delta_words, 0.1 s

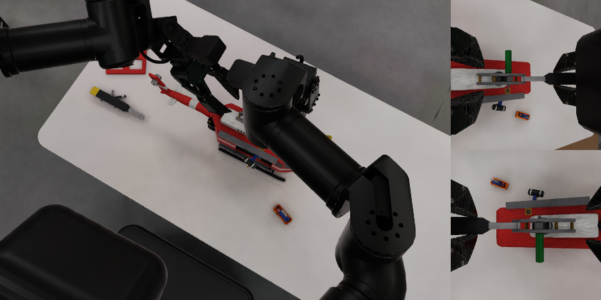R 152 937 294, 16 98 -10, 47 1 88, 24. L 15 941 366, 59 74 -32, -48 0 -88, 33. Camera 1179, 0 97 26, 100 0 0

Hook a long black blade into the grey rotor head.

R left 2 down 1 away 1 close 24 L right 0 open 1
